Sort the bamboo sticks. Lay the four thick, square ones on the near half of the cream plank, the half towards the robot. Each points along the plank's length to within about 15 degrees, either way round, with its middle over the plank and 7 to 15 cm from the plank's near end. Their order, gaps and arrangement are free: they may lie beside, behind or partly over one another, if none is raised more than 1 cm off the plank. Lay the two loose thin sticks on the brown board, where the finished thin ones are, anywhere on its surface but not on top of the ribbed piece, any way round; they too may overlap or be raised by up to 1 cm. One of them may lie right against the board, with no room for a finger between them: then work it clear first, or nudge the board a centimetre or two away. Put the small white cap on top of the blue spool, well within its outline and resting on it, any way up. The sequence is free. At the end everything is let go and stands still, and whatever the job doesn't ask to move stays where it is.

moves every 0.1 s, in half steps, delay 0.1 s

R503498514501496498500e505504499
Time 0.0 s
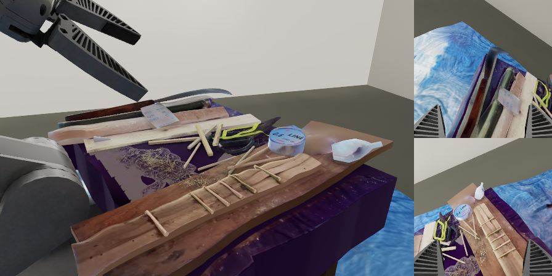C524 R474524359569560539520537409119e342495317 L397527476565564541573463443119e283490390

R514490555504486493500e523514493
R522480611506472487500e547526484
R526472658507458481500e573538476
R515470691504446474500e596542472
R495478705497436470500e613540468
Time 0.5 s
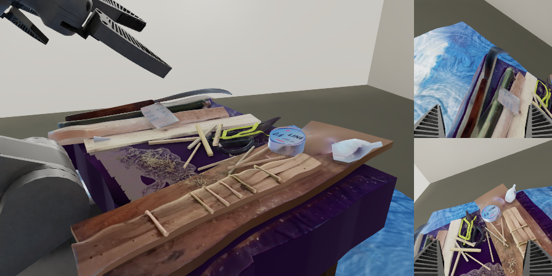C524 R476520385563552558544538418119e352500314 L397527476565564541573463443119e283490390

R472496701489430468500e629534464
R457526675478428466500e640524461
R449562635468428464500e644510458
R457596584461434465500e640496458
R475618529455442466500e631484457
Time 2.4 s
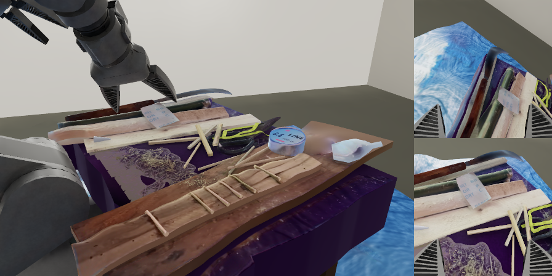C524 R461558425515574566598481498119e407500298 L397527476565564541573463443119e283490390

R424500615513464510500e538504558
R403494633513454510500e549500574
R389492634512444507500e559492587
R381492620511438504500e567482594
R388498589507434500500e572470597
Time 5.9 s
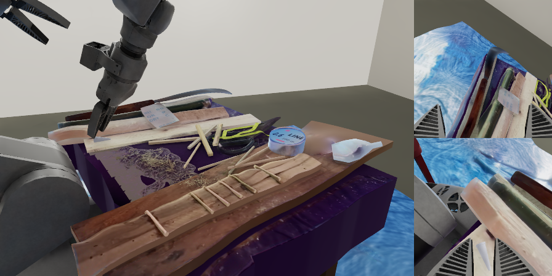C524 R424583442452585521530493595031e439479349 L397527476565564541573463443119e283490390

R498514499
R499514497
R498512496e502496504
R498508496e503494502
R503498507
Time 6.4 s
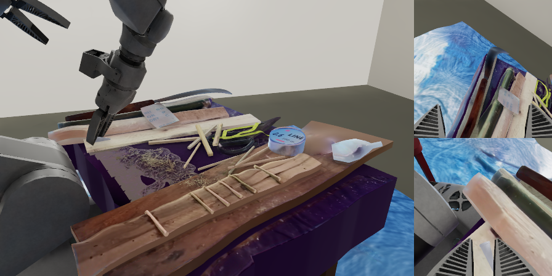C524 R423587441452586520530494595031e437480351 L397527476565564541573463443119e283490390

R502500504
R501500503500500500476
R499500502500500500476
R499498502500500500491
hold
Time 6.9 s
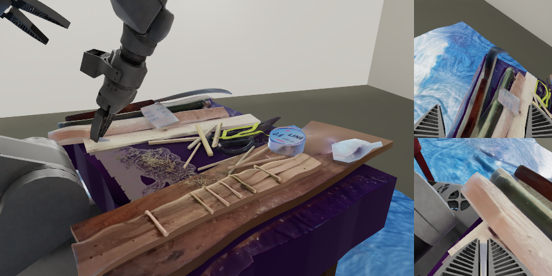C524 R423587442453586521530494595011e437479351 L397527476565564541573463443119e283490390

hold
hold
R502490501
R502480501
R504474500
R504472500
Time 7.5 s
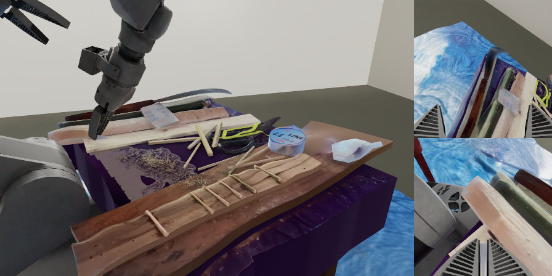C524 R422585442452586520529494595011e438478350 L397527476565564541573463443119e283490390

R504482500
R504490500
R504496500
R502496501
R502496501
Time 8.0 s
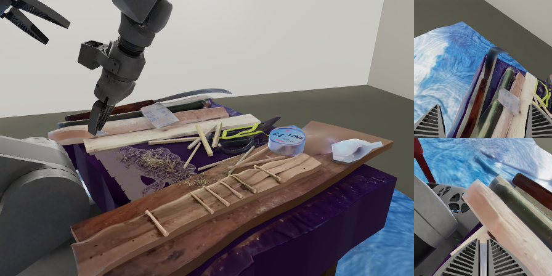C524 R423582442453586520529493595011e440477348 L397527476565564541573463443119e283490390

R502496501
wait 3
R501498505502502501500e500500500
R505492522505508503500e501498498
R514484543509518505500e504498498
R527478560512528507500e507496497
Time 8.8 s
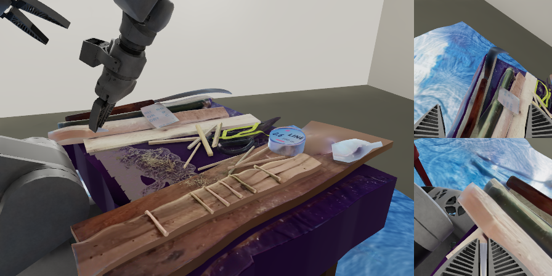C524 R423581444452585523532493595011e441477348 L397527476565564541573463443119e283490390

R542470574514536511500e508494495
R562464584516544512500e510492495
R586462587517552510500e511492493
R611458588517558510500e513490489
R635458579514564511500e512490491
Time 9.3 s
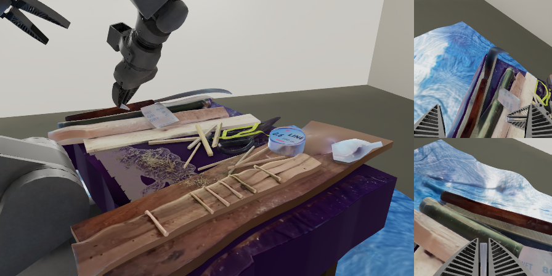C524 R435571465457575551563485576011e443475347 L397527476565564541573463443119e283490390

R662460565513570510500e512488491
R681466544511572509500e513488489
R697472518508574510500e515486490
R704482490505576510500e513486489
R705492462502576508500e514486488
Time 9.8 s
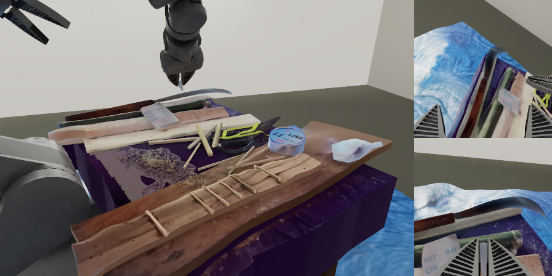C524 R481559481495563578598489516010e446472345 L397527476565564541573463443119e283490390

R696504434498574508500e513486489
R679512412494570510500e513486489
R660518393491566511500e512486491
R636522383489562510500e511488490
R613526379488556512500e511488490
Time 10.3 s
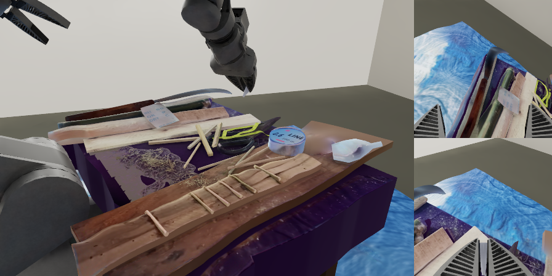C524 R526560462536566566589498454010e449469342 L397527476565564541573463443119e283490390

R587528382488550512500e510490492
R569524390489544510500e507490492
R546524404489536510500e507492492
R532520419490528508500e505494496
R522514441492520505500e505496496
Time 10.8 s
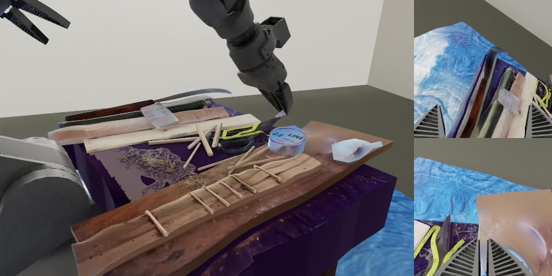C524 R544567436550575543564501423010e451467340 L397527476565564541573463443119e283490390

R511510462495512504500e502496497
R506504483e500498500
R504502489
R503502495
R503502495
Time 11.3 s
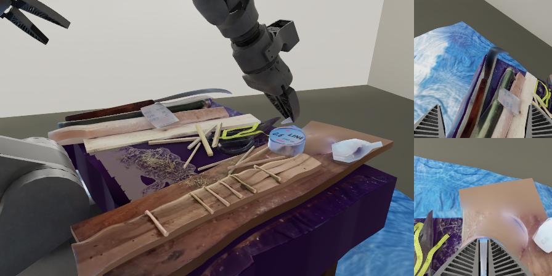C524 R546568430551578537558501419010e452466340 L397527476565564541573463443119e283490390

hold
hold
hold
R500510500
R501518498
R497524501
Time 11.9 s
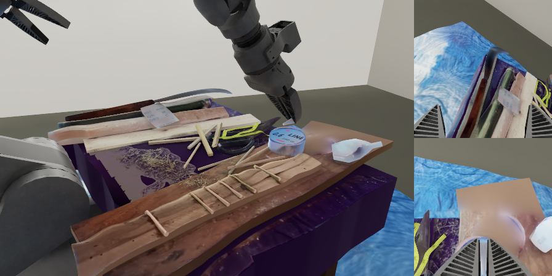C524 R547569429551578537558501418010e451466340 L397527476565564541573463443119e283490390

R496524502
R498518503
R499516502
R500512500
R497510501
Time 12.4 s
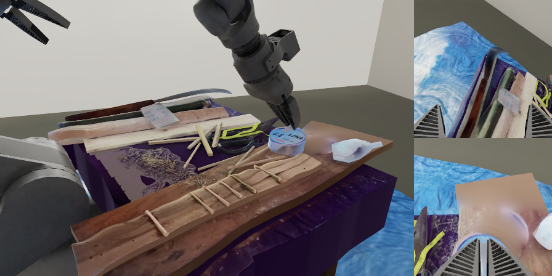C524 R547573429551578537558501418010e449469344 L397527476565564541573463443119e283490390

R499506502
R499504502
R500504500498498499514
R498504499498498499514
R498502499500498500509
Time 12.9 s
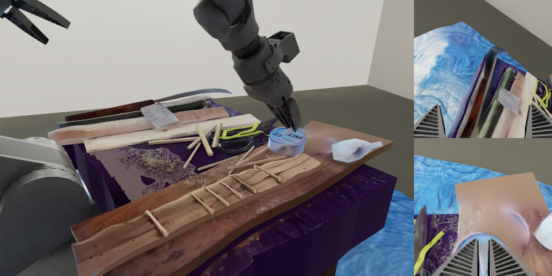C524 R547574430551578537558501418018e448470345 L397527476565564541573463443119e283490390

hold
R502502497
hold
R500492500
R499484502
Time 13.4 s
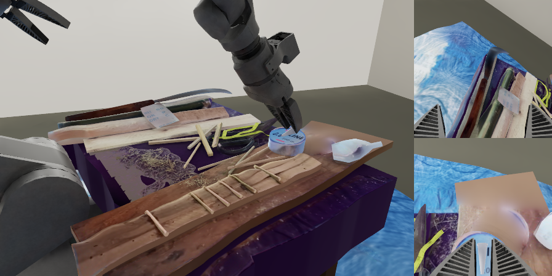C524 R546574430550578537559501419022e448469344 L397527476565564541573463443119e283490390

R505476499
R505472499
R503474499
R503474499
R504474500
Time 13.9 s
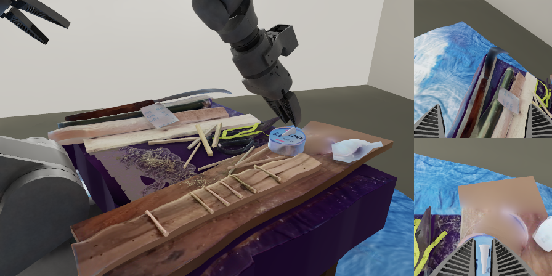C524 R546570430551578537559500420022e451467340 L397527476565564541573463443119e283490390

R503474502
R502482501
R502490501
R502496501
R502496501
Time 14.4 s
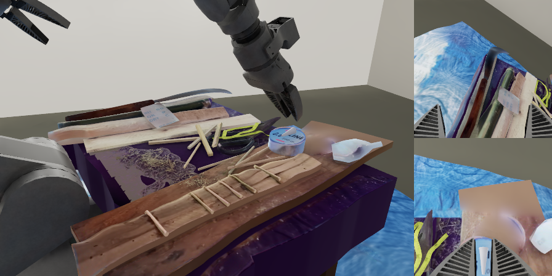C524 R546567429551578537559500419022e453465338 L397527476565564541573463443119e283490390

R501496503
R501496503
R501496503
hold
hold
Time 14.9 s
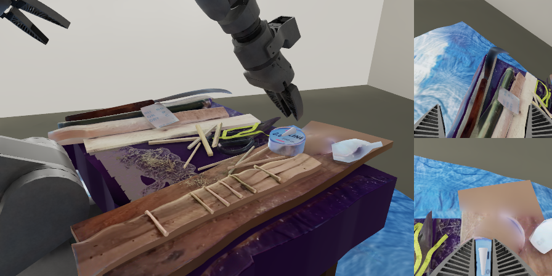C524 R546566429551578537559500419022e453465338 L397527476565564541573463443119e283490390

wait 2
R487504506498494499500e500500496
R446514519495478501500e506494487
R396532526488458504500e511488474
R350546517480442509500e515482467
R320554496477434512500e517478461
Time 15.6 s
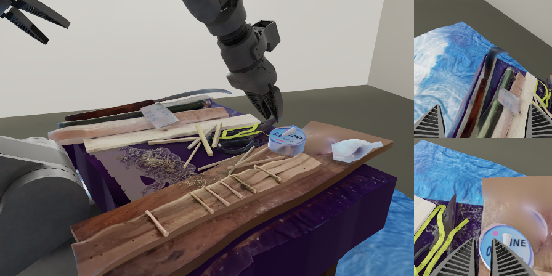C524 R536569434544580541570499428022e454464336 L397527476565564541573463443119e283490390

R309556469476434513500e516476458
R322550446477442514500e513478459
R357538442481454512500e509482466
R413522455488472509500e506488478
R465510477493488503500e502494489
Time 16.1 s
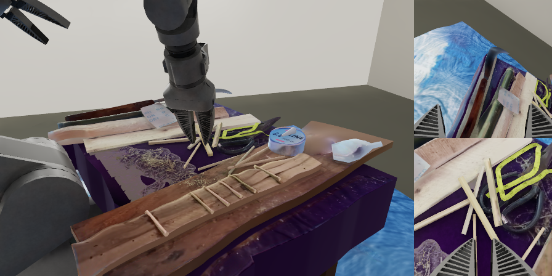C524 R489582426510591539597500475022e457459327 L397527476565564541573463443119e283490390

R496504491
R499504495
R500502496
R500502496
R503504495
R503504495
R500502496
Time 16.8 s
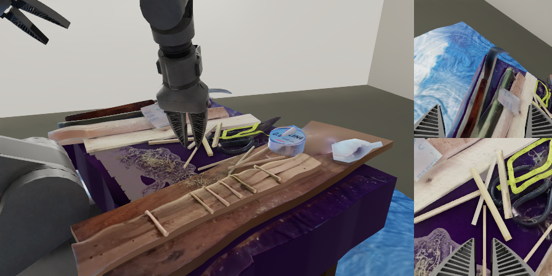C524 R486583425508592538598501478022e457458326 L397527476565564541573463443119e283490390

hold
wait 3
R500508500
R500518500
R499514502
R492514505
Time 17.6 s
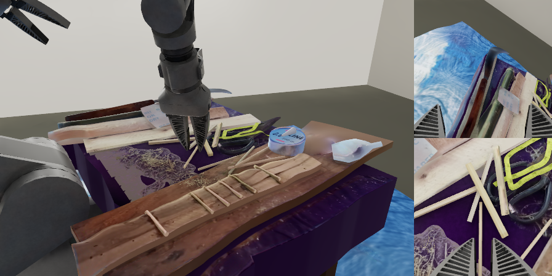C524 R488585423509592537598499478022e457459326 L397527476565564541573463443119e283490390

R494514506
R493514503
R493512503
R495510504
R494510506
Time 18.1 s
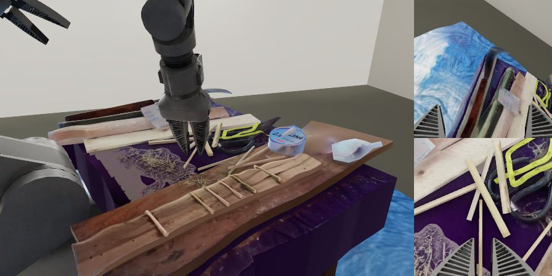C524 R488587423509592537598499478022e456460327 L397527476565564541573463443119e283490390

R494508506
R492506505
R495504504
R495504504
R495504504502500501483
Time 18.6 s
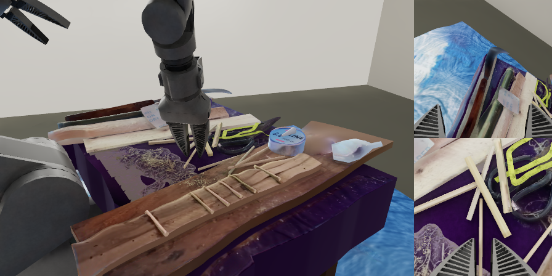C524 R488589424509592537598500478022e456461327 L397527476565564541573463443119e283490390

R492502505502500501483
R495502504502500501494
R495500504
R496500502
hold
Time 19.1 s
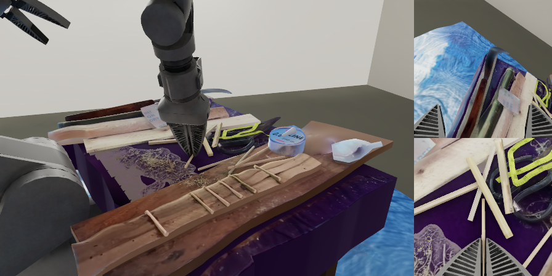C524 R487589424509592538598500478004e456461327 L397527476565564541573463443119e283490390

R497494501
R499486502
R502480501
R504476500
R503476499
R502476501
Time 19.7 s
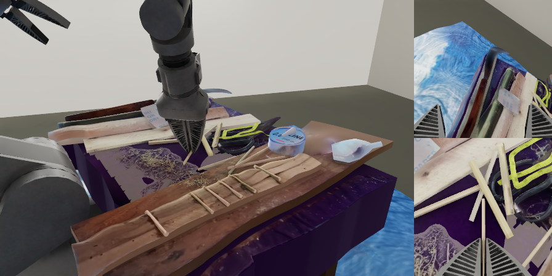C524 R486586424508592538598500479004e457460326 L397527476565564541573463443119e283490390

R503484502
R503490502
R502494501
R501494503
R501494503
R502494504
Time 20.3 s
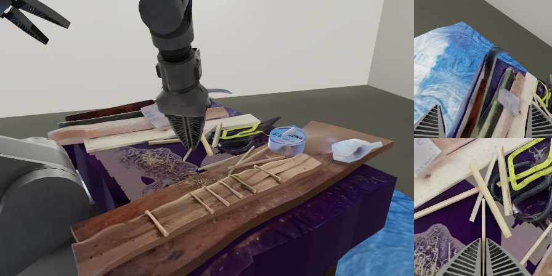C524 R486584424508592538598500479004e457458325 L397527476565564541573463443119e283490390

R502496501
hold
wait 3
R504498493501502498500e501496491
R515496472505512496500e505488465
R523492439509526494500e505476430
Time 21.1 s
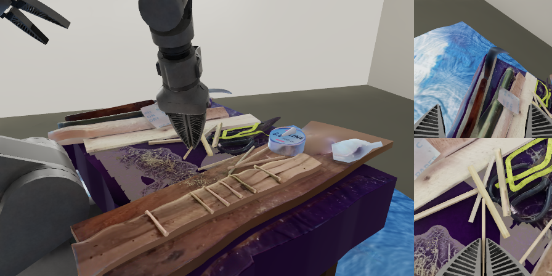C524 R487583423510592538597500476004e457457323 L397527476565564541573463443119e283490390

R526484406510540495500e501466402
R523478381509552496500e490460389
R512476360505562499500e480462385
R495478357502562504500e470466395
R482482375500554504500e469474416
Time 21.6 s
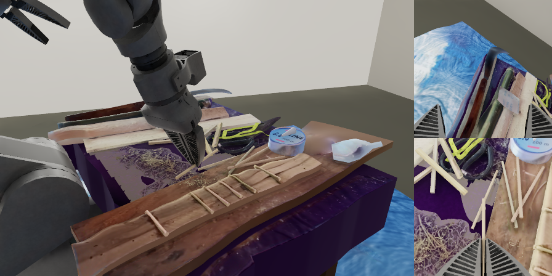C524 R491581398526590536583498444004e456450302 L397527476565564541573463443119e283490390

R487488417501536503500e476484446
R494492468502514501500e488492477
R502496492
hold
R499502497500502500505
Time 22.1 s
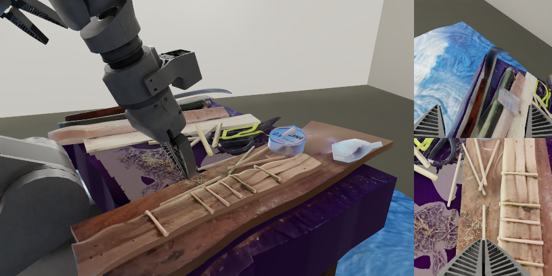C524 R488578381532590528565500424000e452446290 L397527476565564541573463443119e283490390

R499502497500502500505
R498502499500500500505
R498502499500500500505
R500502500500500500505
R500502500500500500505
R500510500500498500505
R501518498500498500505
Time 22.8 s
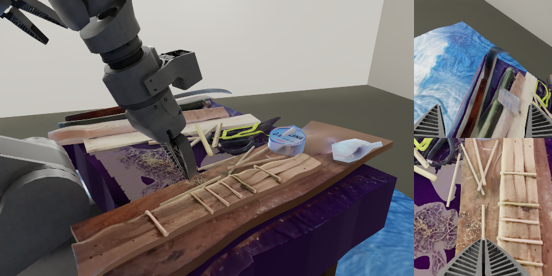C524 R488579380532590528565500424000e452447290 L397527476565564541573463443119e283490390

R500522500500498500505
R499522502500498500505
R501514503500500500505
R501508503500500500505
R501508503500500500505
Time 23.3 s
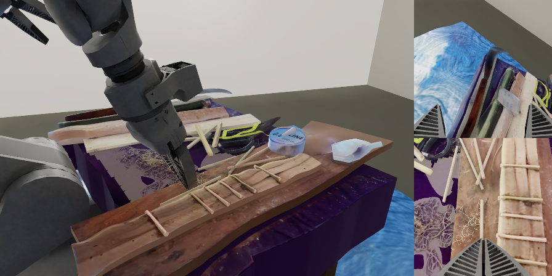C524 R488583379532591528565500424000e452448292 L397527476565564541573463443119e283490390

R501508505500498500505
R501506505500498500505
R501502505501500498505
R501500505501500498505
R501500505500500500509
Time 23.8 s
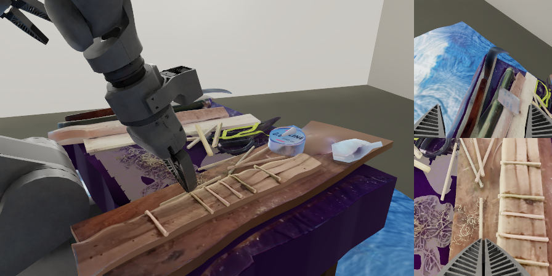C524 R488585379532591527565500424000e452449292 L397527476565564541573463443119e283490390

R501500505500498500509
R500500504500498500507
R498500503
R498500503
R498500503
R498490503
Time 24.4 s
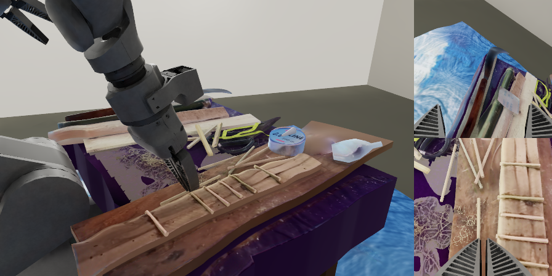C524 R489585380532591527565500424007e452449293 L397527476565564541573463443119e283490390

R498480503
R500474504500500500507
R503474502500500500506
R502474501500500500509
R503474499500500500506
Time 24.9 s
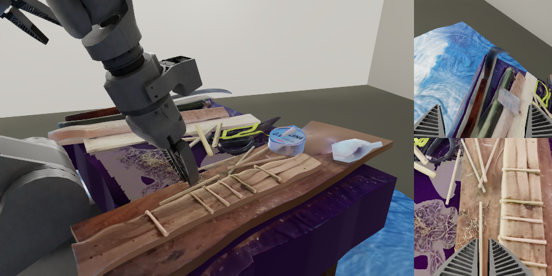C524 R488580381532591528565500424015e452447291 L397527476565564541573463443119e283490390

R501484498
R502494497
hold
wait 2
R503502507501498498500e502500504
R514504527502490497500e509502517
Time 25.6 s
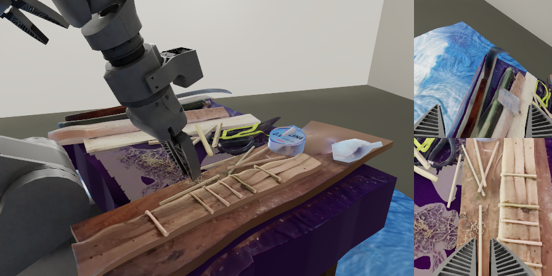C524 R488578380532591528565500424018e452446291 L397527476565564541573463443119e283490390

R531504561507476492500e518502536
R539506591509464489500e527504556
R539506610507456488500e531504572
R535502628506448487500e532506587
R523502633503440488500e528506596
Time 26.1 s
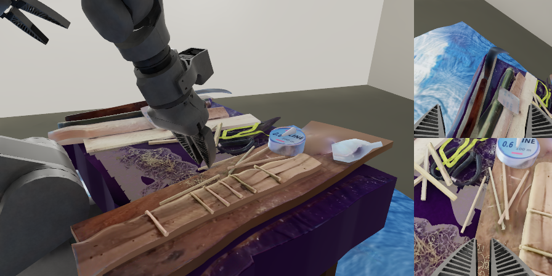C524 R496579399529587541583499444018e457447302 L397527476565564541573463443119e283490390

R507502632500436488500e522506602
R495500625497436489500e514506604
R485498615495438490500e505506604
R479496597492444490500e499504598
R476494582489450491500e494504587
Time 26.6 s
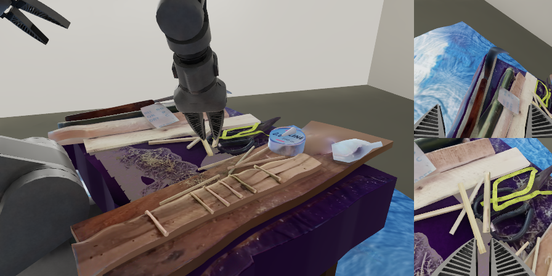C524 R497579427513585551599492489018e461448324 L397527476565564541573463443119e283490390

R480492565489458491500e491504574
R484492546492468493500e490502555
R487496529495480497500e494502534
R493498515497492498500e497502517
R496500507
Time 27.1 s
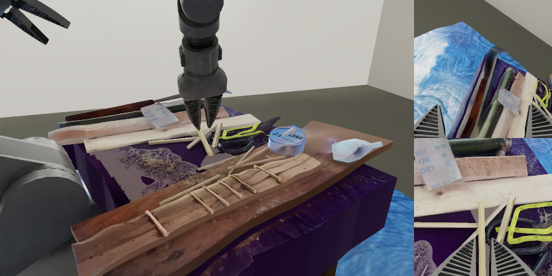C524 R493577440502588547597487521018e459448339 L397527476565564541573463443119e283490390

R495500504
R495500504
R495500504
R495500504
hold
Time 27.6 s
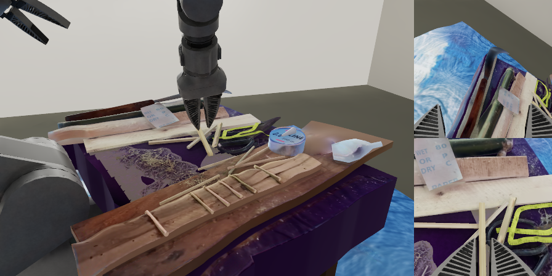C524 R492577440502589546597487521018e459448340 L397527476565564541573463443119e283490390

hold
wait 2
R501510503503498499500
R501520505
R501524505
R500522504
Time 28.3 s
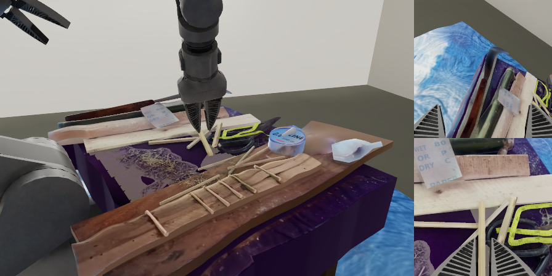C524 R493580440502588547597486522018e458451340 L397527476565564541573463443119e283490390

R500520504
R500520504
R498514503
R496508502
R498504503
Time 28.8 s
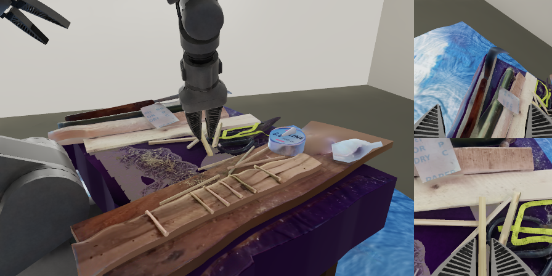C524 R493584440502588547597486522018e456456342 L397527476565564541573463443119e283490390

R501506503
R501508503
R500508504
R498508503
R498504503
